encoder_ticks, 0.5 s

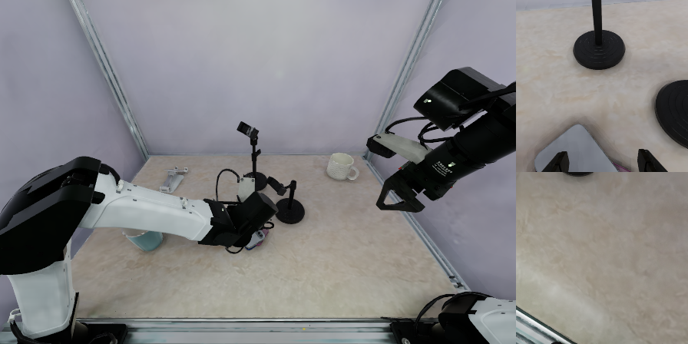R joints 30 70 89 -89 -2 -5, 194 -282 286, 28 20 -94, 58 -81 0, 91. L joints -64 115 71 -6 -48 -42, 317 32 97, 85 -7 -52, -8 -100 0, 51. Camera -84 1 575, 77 0 -64, 0 -100 0
2395,2849,3064,1038,2031,1987,91,1320,3353,2852,1977,1503,1572,51

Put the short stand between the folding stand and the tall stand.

2395,2849,3064,1038,2031,1987,92,1243,3519,3056,1909,1349,1502,52
